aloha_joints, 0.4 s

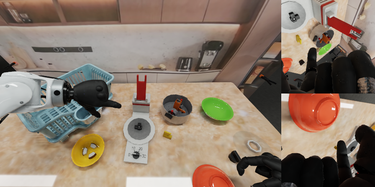R joints -70 17 15 -107 16 -32 -4, 236 -338 160, -29 85 -43, -85 -2 52, 36, tips -9 -130 187, -9 -169 186, -10 -141 106, 3 -138 95, 18 -131 88. L joints 35 -26 -24 -104 73 -33 18, 452 128 258, 8 -16 -98, 43 -89 18, 64, tips -25 116 187, -20 195 186, -14 141 92, 4 140 85, 17 139 82. Camera 170 -9 615, 70 1 -71, 1 -100 0
[0.607, -0.448, -0.423, -1.824, 1.272, -0.577, 0.309, 0.68, -0.025, 0.116, 0.187, -0.020, 0.195, 0.186, -0.014, 0.141, 0.092, 0.004, 0.140, 0.085, 0.017, 0.139, 0.082, -1.218, 0.293, 0.261, -1.873, 0.273, -0.562, -0.064, 0.38, -0.009, -0.130, 0.187, -0.009, -0.169, 0.186, -0.010, -0.141, 0.106, 0.003, -0.138, 0.095, 0.018, -0.131, 0.088]

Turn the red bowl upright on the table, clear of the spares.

[0.607, -0.448, -0.423, -1.824, 1.272, -0.577, 0.309, 0.70, -0.025, 0.116, 0.187, -0.019, 0.194, 0.186, -0.014, 0.141, 0.092, 0.004, 0.140, 0.085, 0.017, 0.139, 0.082, -1.272, 0.300, 0.177, -1.866, 0.539, -0.599, -0.030, 0.38, -0.009, -0.130, 0.187, -0.009, -0.169, 0.186, -0.010, -0.141, 0.106, 0.003, -0.138, 0.095, 0.018, -0.131, 0.088]
